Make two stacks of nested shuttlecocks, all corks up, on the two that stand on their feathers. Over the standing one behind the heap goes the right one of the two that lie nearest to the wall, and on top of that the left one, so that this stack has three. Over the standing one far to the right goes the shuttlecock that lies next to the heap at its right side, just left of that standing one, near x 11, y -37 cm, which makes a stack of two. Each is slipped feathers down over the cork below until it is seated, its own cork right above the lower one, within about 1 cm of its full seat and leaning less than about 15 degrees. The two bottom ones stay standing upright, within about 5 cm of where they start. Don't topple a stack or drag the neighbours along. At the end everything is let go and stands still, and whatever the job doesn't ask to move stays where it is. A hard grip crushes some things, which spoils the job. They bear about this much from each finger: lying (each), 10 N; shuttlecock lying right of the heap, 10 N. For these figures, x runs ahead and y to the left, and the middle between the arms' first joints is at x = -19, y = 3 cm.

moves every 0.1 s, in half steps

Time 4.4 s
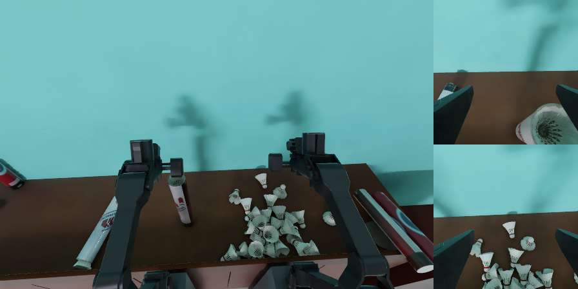C546 R570639368497565576600502502087 L451637361494564577600502507087

hold
R501504504498504502500
R501506508499506506500
R500508512497508510500
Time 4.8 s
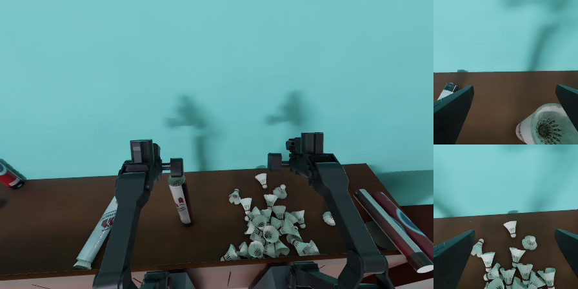C546 R570640369497566575600504500086 L451637361494564577600502507086

R502510514498512514500
R501512518496514517500
R499516520495516519500
R499520522495520521500
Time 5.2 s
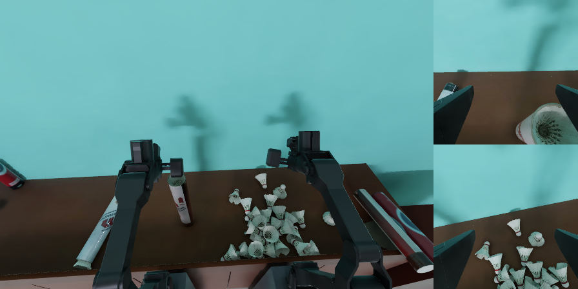C546 R570643372497568573598515489086 L451637361494564577600502507086

R500522524495522523500
R500526528494524525500
R502530530492526527500
R503532532492528527500
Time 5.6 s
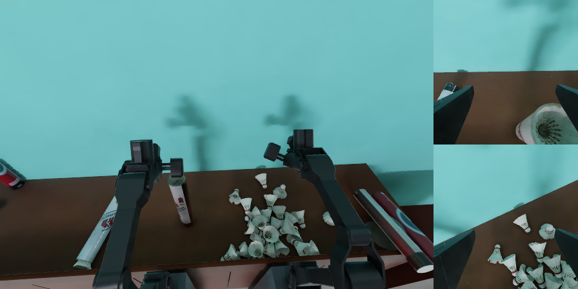C546 R570649377498571570591531471086 L451637361494564577600502507086

R501534532494530529500
R499536535494534531500
R499540535492536531500
R501542534493536533500
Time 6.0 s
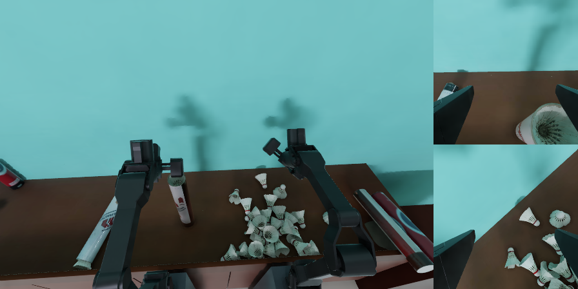C546 R570657383500575567573545449086 L451637361494564577600502507086

R503546534493538533500
R501550534491540534500
R501552532491542534500
R501554532493542533500
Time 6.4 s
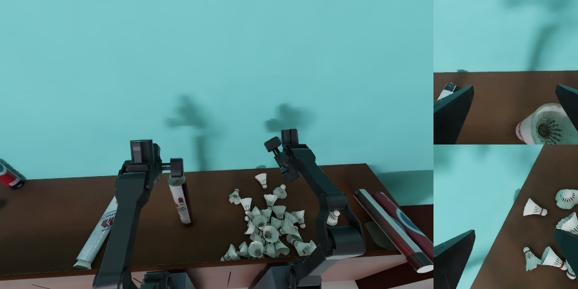C546 R570668389501579562544555429086 L451637361494564577600502507086

R501554532493544533500
R500556530493544533500
R500558528494546531500
R500560526494546531500
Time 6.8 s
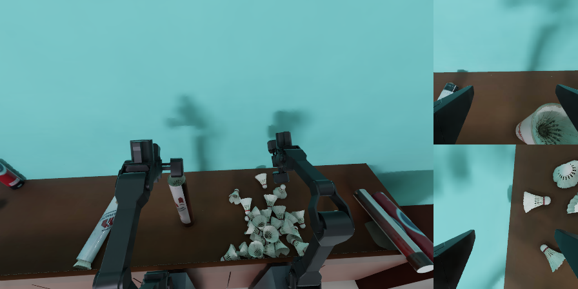C546 R570680394503582557507556418086 L451637361494564577600502507086

R502560526494546531500
R501562522494546529500
R501562520494546529500
R503562520494546527500
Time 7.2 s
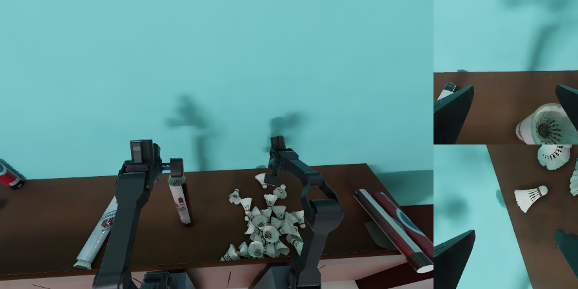C546 R570691397505585552475551418086 L451637361494564577600502507086

R503562518496546527500
R500560514496546525500
R501562510495544523500
R501560510497544521500
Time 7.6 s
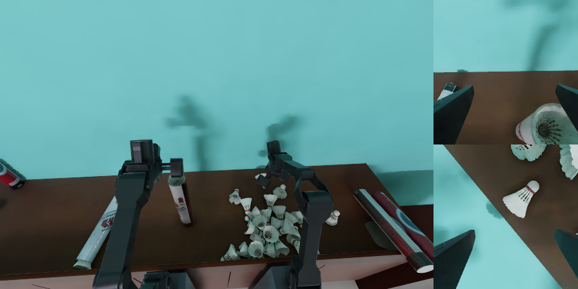C546 R570704399506588546442541430086 L451637361494564577600502507086

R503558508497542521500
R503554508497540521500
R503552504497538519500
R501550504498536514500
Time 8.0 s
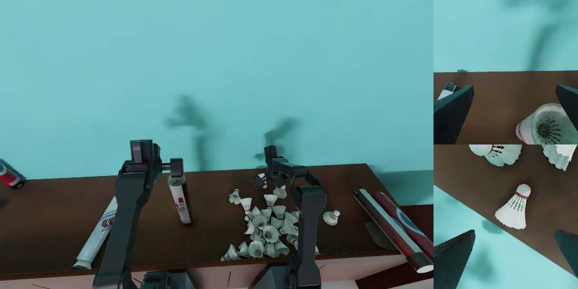C546 R570715400508590542420531449086 L451637361494564577600502507086

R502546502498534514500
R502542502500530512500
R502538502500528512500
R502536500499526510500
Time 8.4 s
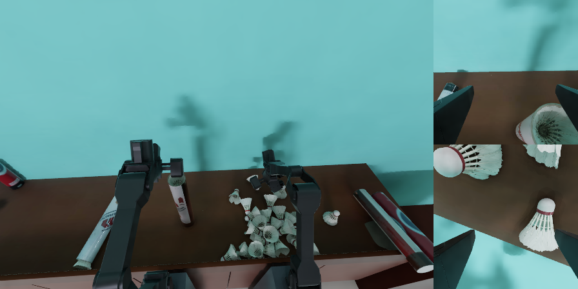C546 R570725400510592539408523469086 L451637361494564577600502507086

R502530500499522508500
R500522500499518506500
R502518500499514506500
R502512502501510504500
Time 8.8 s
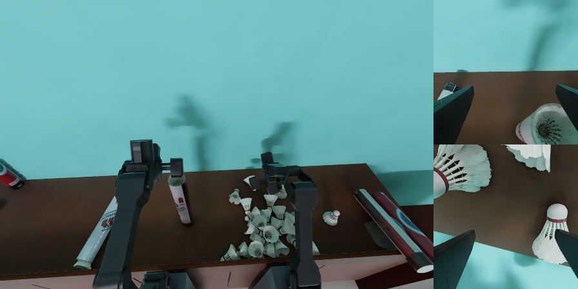C546 R570729399511592536404519479086 L451637361494564577600502507086

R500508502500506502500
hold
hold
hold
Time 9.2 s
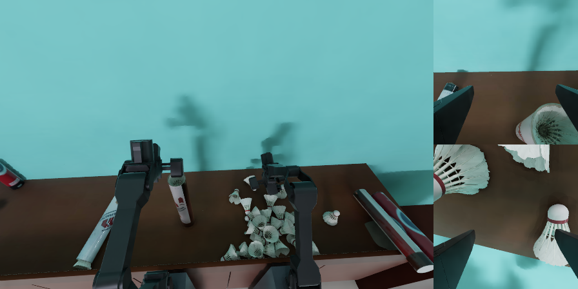C546 R570731400511593536403518482086 L451637361494564577600502507086

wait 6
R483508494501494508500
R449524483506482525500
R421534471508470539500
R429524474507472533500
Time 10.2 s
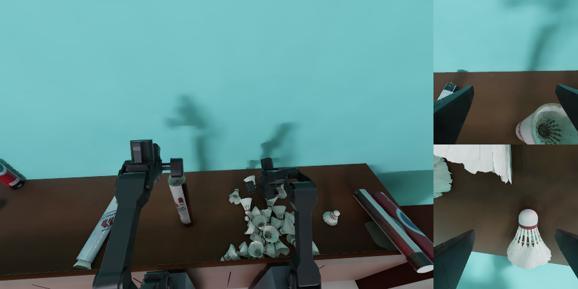C546 R560735396490591539404502471086 L451637361494564577600502507086

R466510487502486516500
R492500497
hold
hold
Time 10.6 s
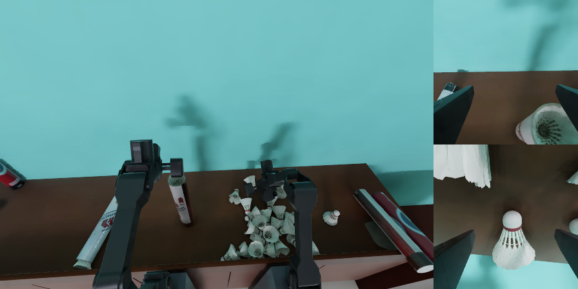C546 R557736395484590540406498467086 L451637360494564577600502507086

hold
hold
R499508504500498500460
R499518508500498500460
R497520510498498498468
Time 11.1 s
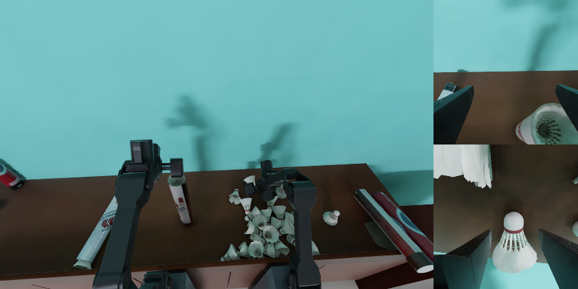C546 R557737396484590540406498466050 L451637360494564577600502507086

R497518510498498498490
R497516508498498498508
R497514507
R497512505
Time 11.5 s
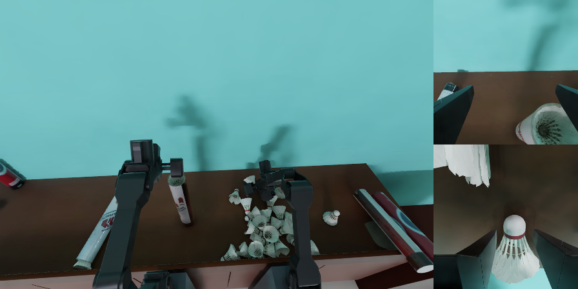C546 R556740397484591538406498465039 L451637360494564577600502507086

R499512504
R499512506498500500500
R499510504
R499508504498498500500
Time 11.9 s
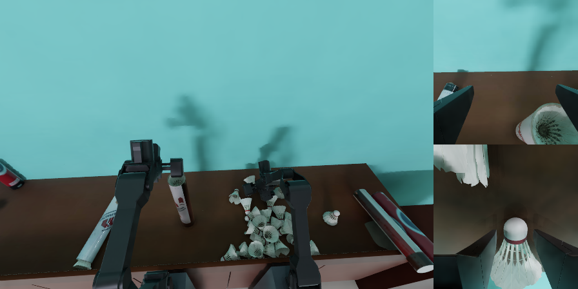C546 R556742398484591537406498465039 L451637360494564577600502507086

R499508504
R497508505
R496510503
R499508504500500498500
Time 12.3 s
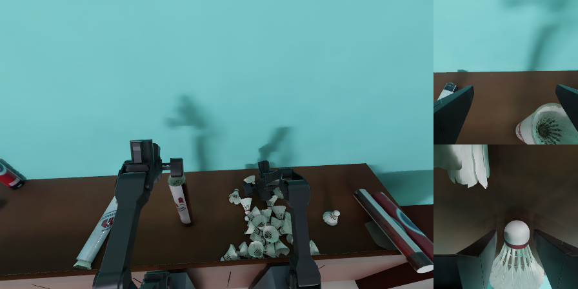C546 R556744399484592537406498465039 L451637360494564577600502507086

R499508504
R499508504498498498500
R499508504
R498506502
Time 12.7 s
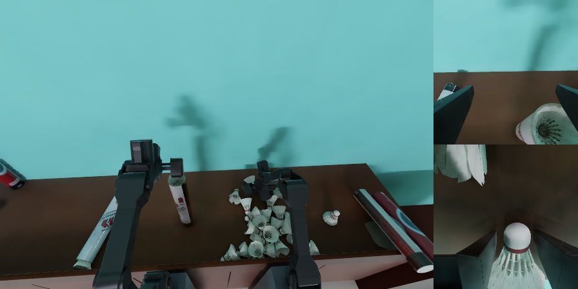C546 R556746400485592535407498464039 L451637360494564577600502507086

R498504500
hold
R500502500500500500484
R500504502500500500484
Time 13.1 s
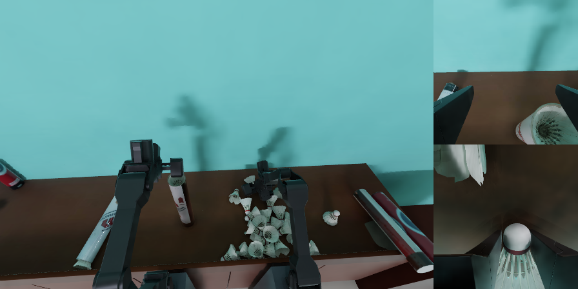C546 R556746400485592535407498464029 L451637360494564577600502507086

R501502504500500500494
hold
R499504496
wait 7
R506488499504496497500
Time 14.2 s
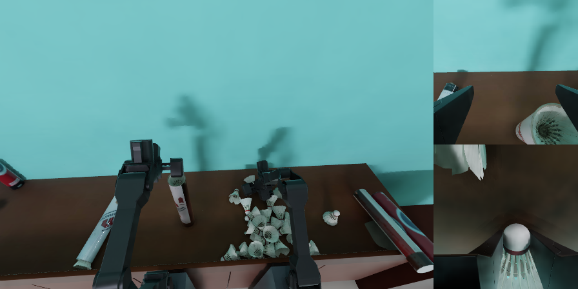C546 R556746400485592536407499464025 L451637360494564577600502507086

R512480498505494495500
R512472500507492493500
R514468502507492493500
R514468502507492493500
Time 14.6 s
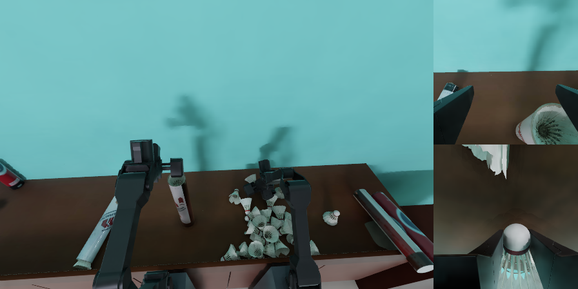C546 R558742399486592538409504458025 L451637360494564577600502507086

R514470500507492493500
R512472500512482488500
R512472502516474484500
R515474504517470479500
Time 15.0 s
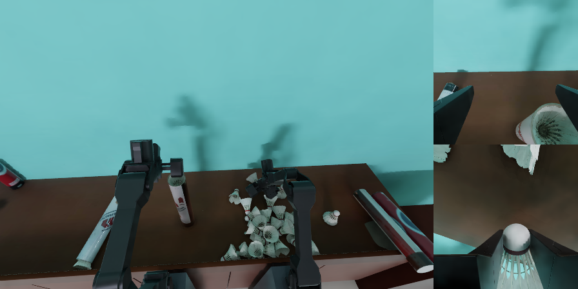C546 R560737399488589543417515447025 L451637360494564577600502507086

R517474504517472477500
R516474502519472475500
R514474502519472475500
R516474502517474475500
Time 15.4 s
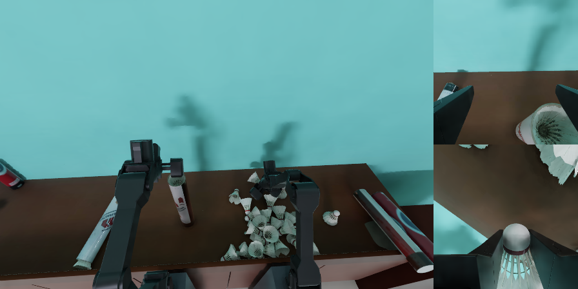C546 R563733399492585551433534434025 L451637360494564577600502507086

R518474501516474473500
R518472501516474473500
R516474502516474471500
R516474502516476471500
